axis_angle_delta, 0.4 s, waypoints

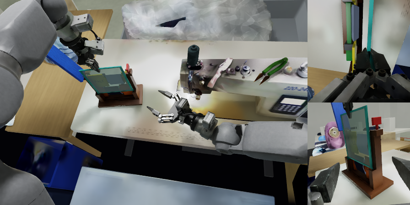R 510 140 174, 49 87 0, 87 -49 0, 78. L 595 353 255, 1 -7 -100, -100 -8 0, 4. Camera 154 -2 870, 44 18 -88, 8 -98 -16

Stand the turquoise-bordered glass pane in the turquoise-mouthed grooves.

right position: 0.0 0.0 0.0; gripper: 7.8
left position: -0.2 0.0 -0.9; rotation: 0.31 0.94 0.16 0.3; gripper: 0.0
